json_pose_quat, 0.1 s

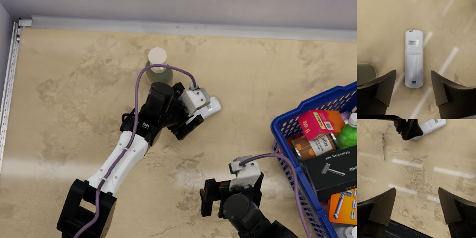R 264 -52 192, 70 34 -63, 23 -94 -25, 86. L 483 32 58, 40 -64 -65, -84 -54 1, 70. Camera 147 45 1287, 25 1 -97, 4 -100 0
{"right": {"position": [0.264, -0.052, 0.192], "rotation": [0.163, -0.902, -0.055, -0.396], "gripper": 0.086}, "left": {"position": [0.483, 0.032, 0.058], "rotation": [0.204, 0.799, -0.434, 0.362], "gripper": 0.070}}

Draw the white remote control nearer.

{"right": {"position": [0.265, -0.052, 0.192]}, "left": {"position": [0.488, 0.025, 0.039], "rotation": [0.198, 0.802, -0.432, 0.360]}}
